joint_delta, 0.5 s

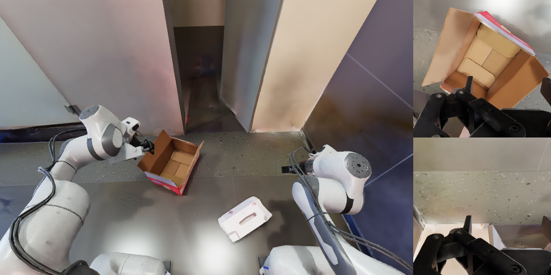R joints -4 -63 -8 -162 -3 127 -9, 346 -367 392, 47 2 -88, 0 100 2, 88. L joints -8 -27 13 -131 -9 113 -1, 448 320 401, 15 -22 -96, -12 96 -24, 87. Camera -46 31 1106, 65 -1 -76, -4 -100 -1

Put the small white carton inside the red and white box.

L433439405358369548348500
